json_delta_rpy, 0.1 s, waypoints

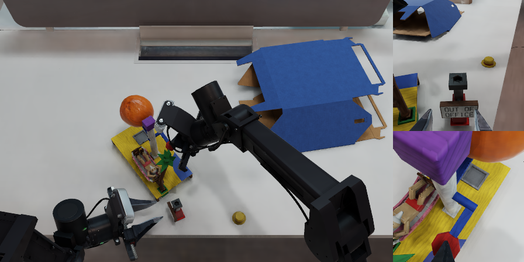R 437 72 115, 19 63 -75, 96 -29 0, 0. L 282 112 78, 40 -90 -19, -91 -41 -1, 37. Camera -3 10 867, 53 1 -85, 1 -100 -1

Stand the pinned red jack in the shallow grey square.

{"right": {"position": {"x": 0.2, "y": -1.7, "z": -2.1}, "rotation": {"roll": -0.8, "pitch": 0.2, "yaw": -0.3}}, "left": {"position": {"x": 1.9, "y": -3.7, "z": 0.9}, "rotation": {"roll": -1.1, "pitch": -0.3, "yaw": 1.2}, "grip": 0.43}}
